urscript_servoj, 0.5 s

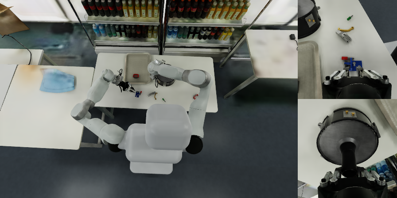R joints -130 -81 80 81 -1 -22 -69, 632 -107 167, 46 -39 -80, 65 76 1, 40. L joints 12 -37 29 -79 -19 0 79, 456 185 51, -14 -62 -77, -98 22 0, 20. Camera -42 17 1303, 32 2 -95, 3 -100 -1
servoj([-2.2707, -1.4223, 1.3915, 1.4105, -0.0102, -0.3797, -1.1998]) # right
rq_move(142) # right
servoj([0.2015, -0.6410, 0.5020, -1.3717, -0.3352, 0.0060, 1.3766]) # left
rq_move(199) # left

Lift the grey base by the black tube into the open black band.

servoj([-2.3725, -1.4312, 1.3856, 1.3821, -0.0672, -0.4193, -1.1696]) # right
rq_move(255) # right
rq_move(202) # left
